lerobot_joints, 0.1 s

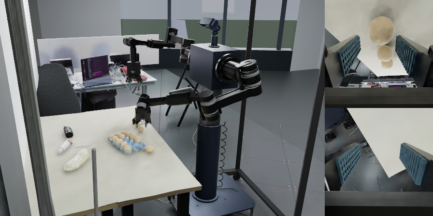R joints 9 8 -98 92 99 -44, 378 -497 204, 0 -1 -100, 87 -50 0, 56. L joints 20 100 -33 64 -58 72, 429 -146 54, -12 -63 -77, 98 -18 0, 50. Camera 941 1678 867, -32 -88 -34, -94 34 0
{"right_j1.pos": 9.4, "right_j2.pos": 8.4, "right_j3.pos": -98.2, "right_j4.pos": 92.4, "right_j5.pos": 99.2, "right_j6.pos": -43.6, "right_grip.pos": 67, "left_j1.pos": 19.5, "left_j2.pos": 100.0, "left_j3.pos": -32.7, "left_j4.pos": 64.3, "left_j5.pos": -57.6, "left_j6.pos": 72.4, "left_grip.pos": 59}

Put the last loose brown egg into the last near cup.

{"right_j1.pos": 9.4, "right_j2.pos": 8.4, "right_j3.pos": -98.2, "right_j4.pos": 92.4, "right_j5.pos": 99.2, "right_j6.pos": -43.6, "right_grip.pos": 69, "left_j1.pos": 15.7, "left_j2.pos": 96.6, "left_j3.pos": -37.8, "left_j4.pos": 66.5, "left_j5.pos": -60.7, "left_j6.pos": 73.3, "left_grip.pos": 61}
